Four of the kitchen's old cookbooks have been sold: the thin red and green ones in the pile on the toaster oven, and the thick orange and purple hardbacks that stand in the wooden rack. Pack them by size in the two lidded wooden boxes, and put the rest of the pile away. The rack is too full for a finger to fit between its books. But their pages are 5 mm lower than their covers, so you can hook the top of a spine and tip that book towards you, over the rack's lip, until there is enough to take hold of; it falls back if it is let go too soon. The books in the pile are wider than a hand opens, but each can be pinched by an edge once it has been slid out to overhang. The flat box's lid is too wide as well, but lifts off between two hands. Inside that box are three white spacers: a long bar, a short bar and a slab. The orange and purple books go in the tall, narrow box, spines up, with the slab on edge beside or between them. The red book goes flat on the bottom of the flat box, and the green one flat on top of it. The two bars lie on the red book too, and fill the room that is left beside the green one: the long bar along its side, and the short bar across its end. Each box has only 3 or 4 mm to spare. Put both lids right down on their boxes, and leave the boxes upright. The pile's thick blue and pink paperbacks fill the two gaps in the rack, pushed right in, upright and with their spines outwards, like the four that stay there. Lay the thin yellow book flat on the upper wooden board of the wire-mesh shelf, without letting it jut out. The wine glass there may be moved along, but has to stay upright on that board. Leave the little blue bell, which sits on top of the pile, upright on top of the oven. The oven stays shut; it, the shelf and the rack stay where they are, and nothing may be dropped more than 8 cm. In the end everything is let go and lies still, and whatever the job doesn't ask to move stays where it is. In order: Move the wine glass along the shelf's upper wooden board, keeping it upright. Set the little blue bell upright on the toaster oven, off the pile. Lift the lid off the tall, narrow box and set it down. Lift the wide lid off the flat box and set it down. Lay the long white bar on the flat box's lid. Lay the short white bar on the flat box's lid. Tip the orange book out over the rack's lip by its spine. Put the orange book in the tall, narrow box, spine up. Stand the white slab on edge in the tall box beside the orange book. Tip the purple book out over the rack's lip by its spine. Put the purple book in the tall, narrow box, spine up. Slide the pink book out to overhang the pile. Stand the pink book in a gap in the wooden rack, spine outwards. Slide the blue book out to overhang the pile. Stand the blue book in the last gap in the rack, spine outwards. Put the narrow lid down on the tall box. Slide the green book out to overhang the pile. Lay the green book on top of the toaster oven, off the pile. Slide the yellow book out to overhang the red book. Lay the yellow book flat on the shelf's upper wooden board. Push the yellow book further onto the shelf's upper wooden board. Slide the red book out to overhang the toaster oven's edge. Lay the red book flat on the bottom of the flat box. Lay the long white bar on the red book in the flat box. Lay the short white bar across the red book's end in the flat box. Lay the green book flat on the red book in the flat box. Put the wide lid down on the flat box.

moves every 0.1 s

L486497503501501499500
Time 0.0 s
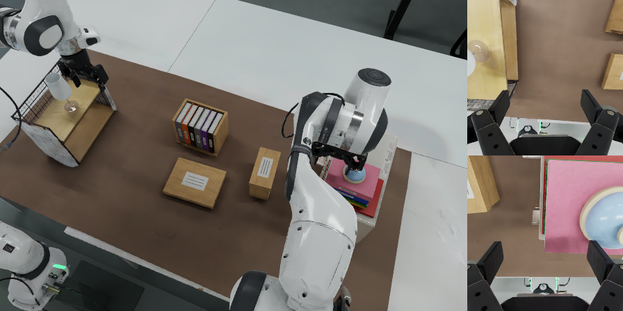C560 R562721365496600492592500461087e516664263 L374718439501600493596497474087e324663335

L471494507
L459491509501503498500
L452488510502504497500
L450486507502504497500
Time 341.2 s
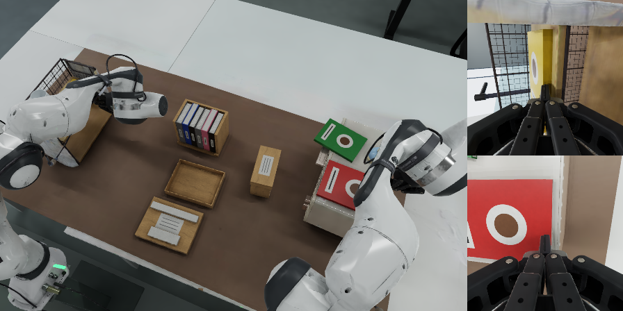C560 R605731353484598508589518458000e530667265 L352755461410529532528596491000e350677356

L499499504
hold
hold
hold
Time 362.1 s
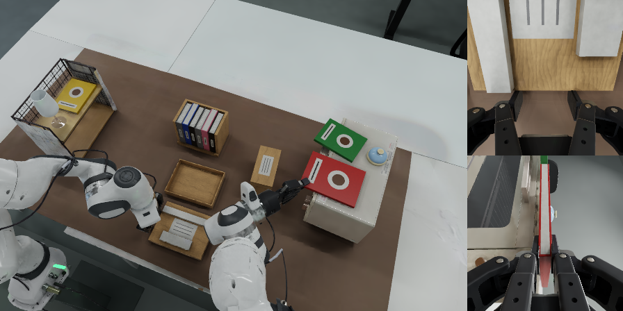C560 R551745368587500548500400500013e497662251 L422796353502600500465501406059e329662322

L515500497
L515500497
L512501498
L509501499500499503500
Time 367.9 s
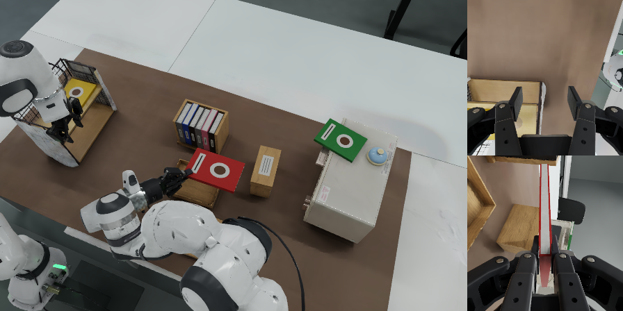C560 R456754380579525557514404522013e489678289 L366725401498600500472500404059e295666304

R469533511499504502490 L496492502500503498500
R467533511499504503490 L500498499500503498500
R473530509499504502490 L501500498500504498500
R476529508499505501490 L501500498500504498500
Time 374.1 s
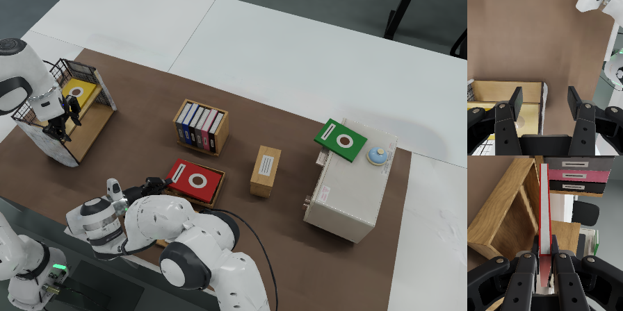C560 R435779384578529555521404521013e473700303 L365724401500600501470501405059e294667304

R497503502
R499499502
R501497501
R501496500
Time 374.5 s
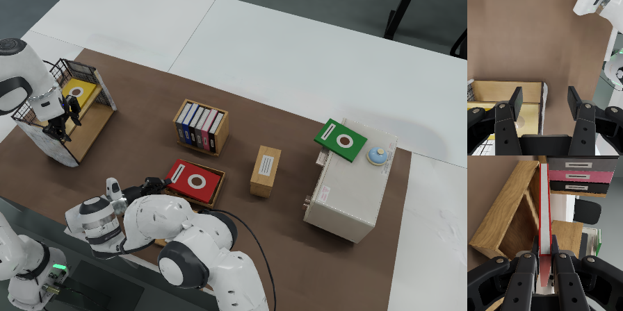C560 R435780384579529554522404520013e472702304 L365724401500600501470501405059e294667304

R501496500
R500497500
R500498500
hold
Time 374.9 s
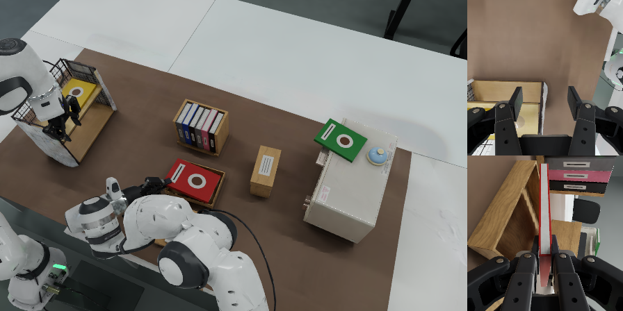C560 R435780384579529554521404519013e472702304 L365724401500600501470501405059e294667304

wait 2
R503500498
R506500497
R509501496
R511501496
R510500497
R510499498
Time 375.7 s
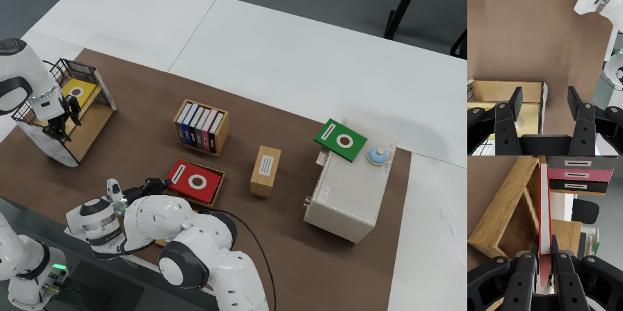C560 R435781384579528554520404520013e472702304 L365724401500600501470501405059e294667304

R509498498
R508498498
R507497498
R507497498
R506497498
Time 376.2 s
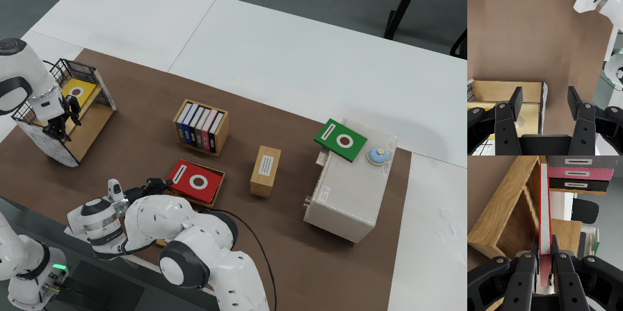C560 R437781384579528554520404520013e473701304 L365724401500600501470501405059e294667304

R505497499
R502498499
hold
R499502499
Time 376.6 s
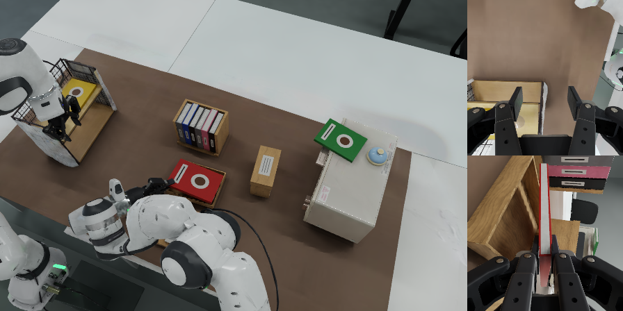C560 R438779384579528555520404519013e474700303 L365724401500600501470501405059e294667304

R499503499
R499503499
R500503499
hold
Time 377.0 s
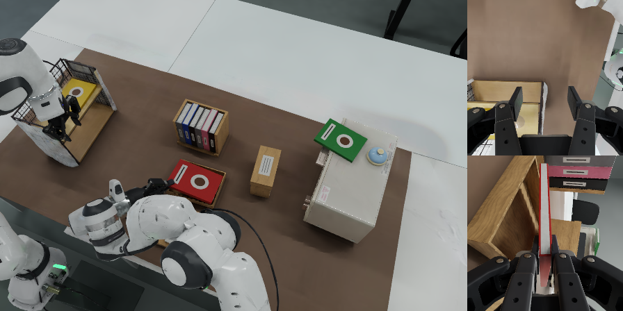C560 R438780383579528555521404520013e474699303 L365724401500600501470501405059e294667304

hold
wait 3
R500504501499500499490
R500507501498499497490
R500510501497499496490
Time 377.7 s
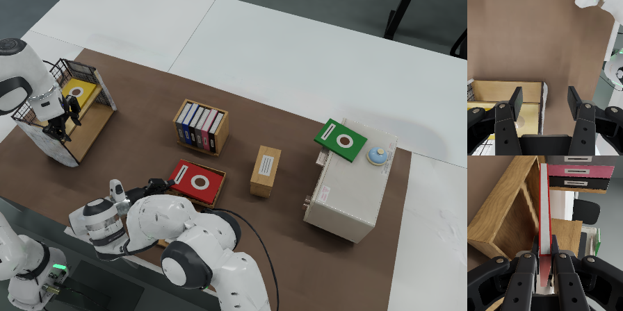C560 R438780383579529555521404520013e474699303 L365724401500600501470501405059e294667304

R500512500496498494490
R499514500496498493490
R498515500496497492490
R497513500496497493490
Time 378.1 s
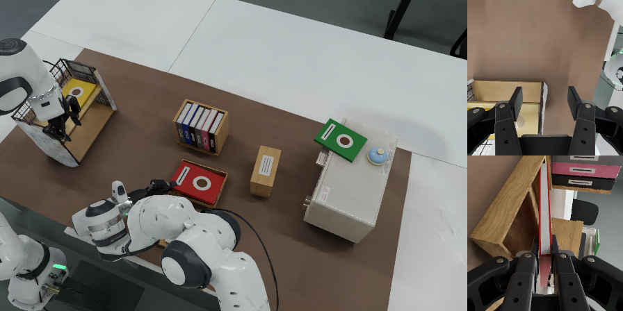C560 R439783383579528554518404523013e474700304 L365724401500600501470501405059e294667304

R495510501497498494490
R495506501498498495490
R495505502499498496490
R495505502499498496490
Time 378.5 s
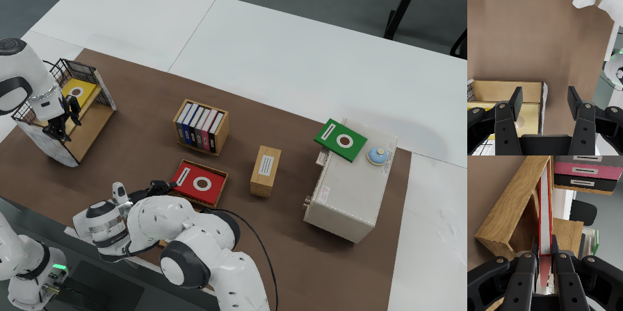C560 R440784383579527554516404524013e474701304 L365724401500600501470501405059e294667304

R495505502499498496490
R495505502499499496490
R495503502
R496502502
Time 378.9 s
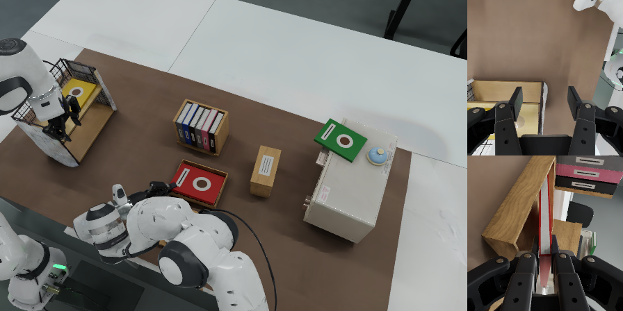C560 R439785383579525555512404526013e473702304 L365724401500600501470501405059e294667304

R497500503
R498498502
R499498502
R499498501
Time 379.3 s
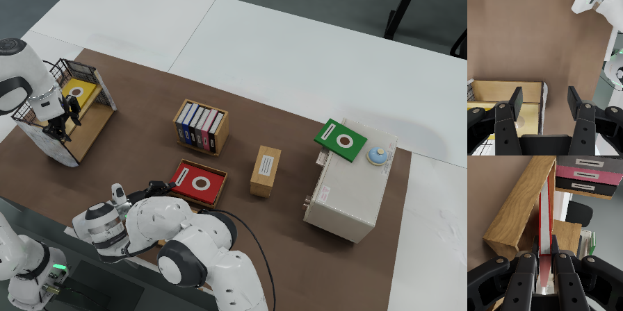C560 R438785383580525555512404525013e472703304 L365724401500600501470501405059e294667304

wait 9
R502500502
R503501505
R503501506
R504502509
R504502511
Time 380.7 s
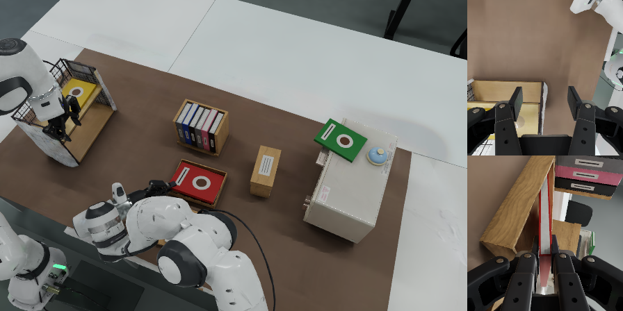C560 R439785384580524555512404525013e472704305 L365724401500600501470501405059e294667304

R503503512
R502504510
R501504508
R500505507
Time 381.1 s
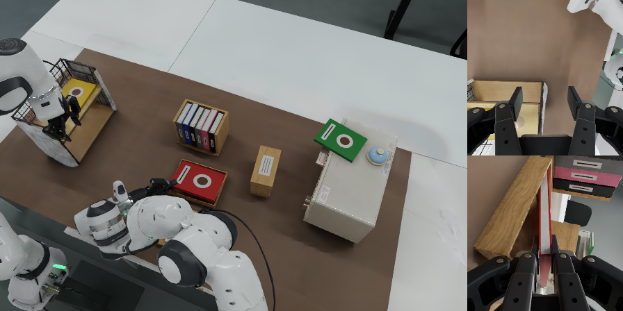C560 R439785385580524554511404525013e472704305 L365724401500600501470501405059e294667304

R500505506
R500505506
R500504505
R500503503
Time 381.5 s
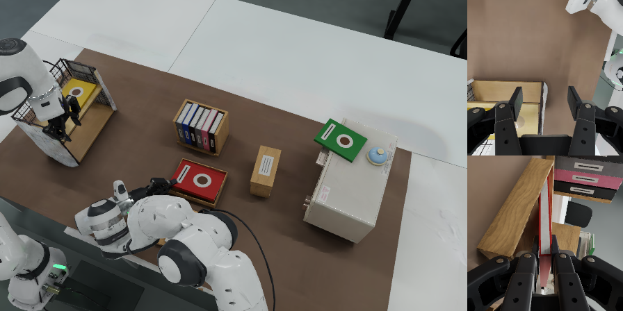C560 R439786387580524555512404525013e472704305 L365724401500600501470501405059e294667304

R500502502
hold
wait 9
R500502500497500504490
R500502499494501508490
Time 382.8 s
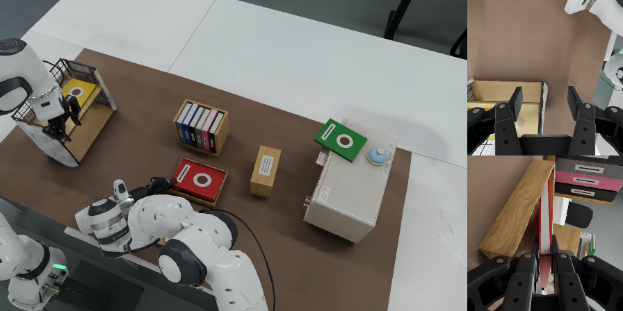C560 R439786387579526555513404526013e473704305 L365724401500600501470501405059e294667304

R501501499492502511514
R502499497490503513507
R502497493489503514513
R501497491488503514505
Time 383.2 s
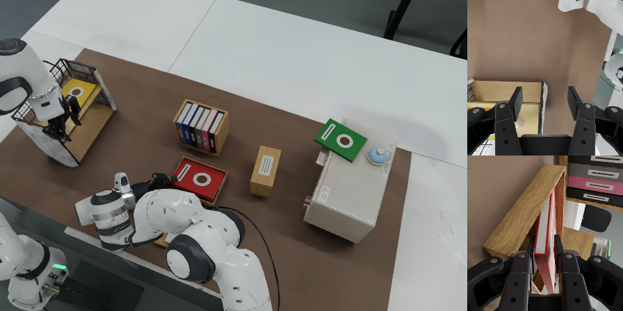C560 R439787389577537552523408533021e477703307 L365724401500600501470501405059e294667304

R500495489489503513506
R498496486489503513500
R495492484492502510500
R492489482494502507500
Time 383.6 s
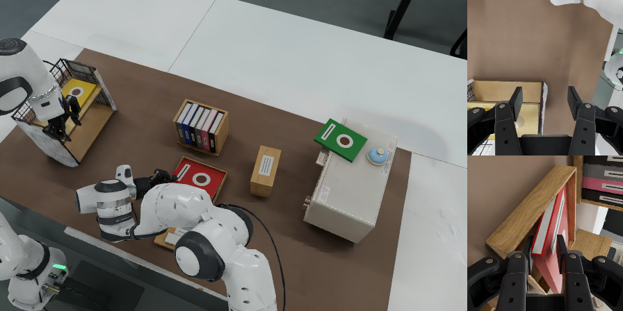C560 R438788389572552546536416541027e482699307 L365724401500600501470501405059e294667304

R490485480496501504500
R488483479497501502500
R487481479
R488480480
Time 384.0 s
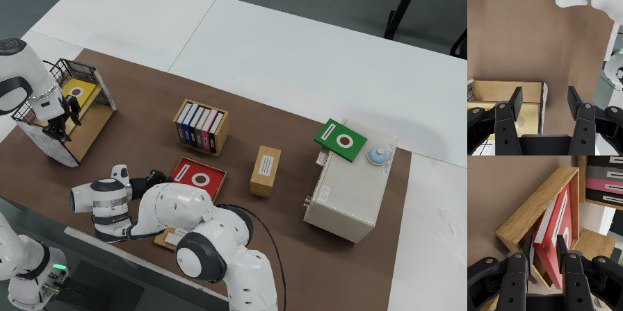C560 R434786387569557544540419543027e482698306 L365724401500600501470501405059e294667304

R492482483
R497484485
R501486487499502498500
R503487487499502497500
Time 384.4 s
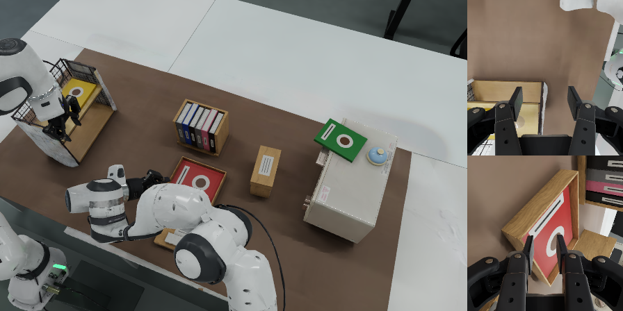C560 R432784386568558545540420544027e482697305 L365724401500600501470501405059e294667304

R503488487499502497500
R503489487499502497500
R503489489499502498500
R502491493
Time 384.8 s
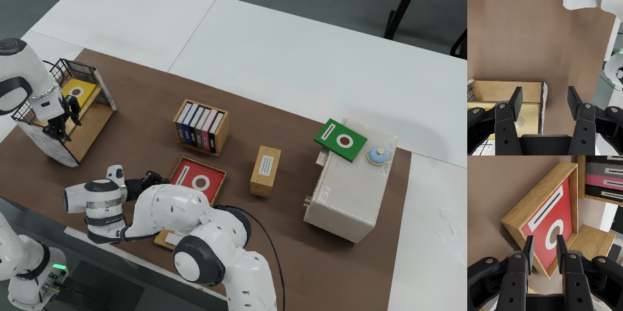C560 R432782383569558542540420544027e481696304 L365724401500600501470501405059e294667304

R503495496
R503499499
R503503500
R502504500
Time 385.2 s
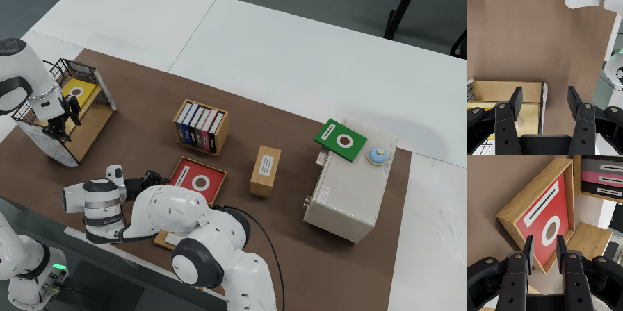C560 R432780383570557542540419544027e480695303 L365724401500600501470501405059e294667304

R501504500
R499503500
R498502500
R498501500
R498501501
R498501501
R498501501
R497492500 L494512495500501501500
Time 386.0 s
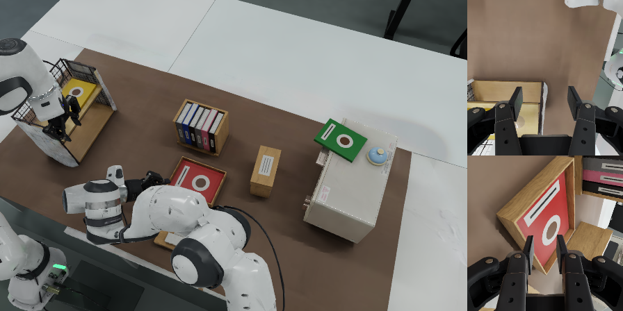C560 R433781382571557542539419544027e480695303 L365724401500600501470501405059e294667304

R496483499 L488525490500502501500
R495474498 L482536485501503502500
R497475499 L483530487502503501500
R505474499500501498500 L480531485503503501494
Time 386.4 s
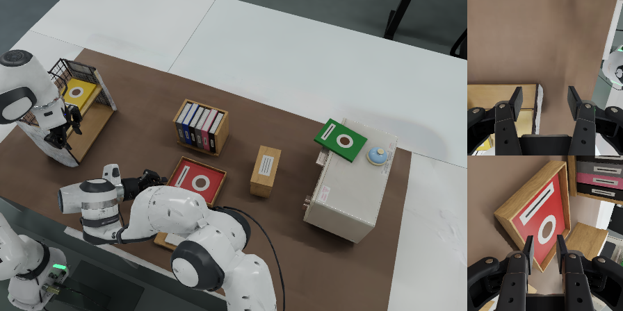C560 R431776382569557544539419543027e481693302 L363733397499600498467498405059e292668302

R513474499501503497500 L477531484504503501494
R518473499501504495500 L475536483505504501494
R516479499500503496500 L479529487505503500500
R527480501501504494500 L481530486505504500500
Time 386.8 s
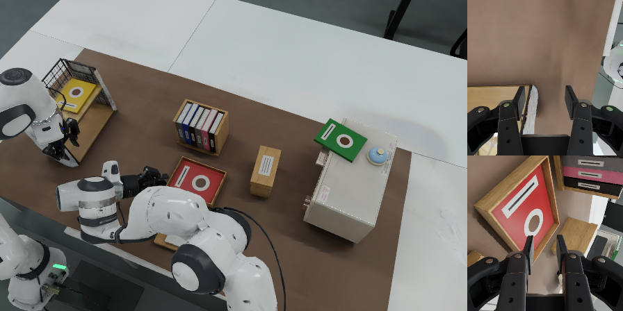C560 R434770382572554543538417541027e481691300 L358743393497600499465498406053e288671297

R538481503502505493500 L482531486505504500500
R548480504503506491500 L481534485504504501500
R553479504503506490505 L486535484504503501494
R555478503504506489505 L491533484504503501495
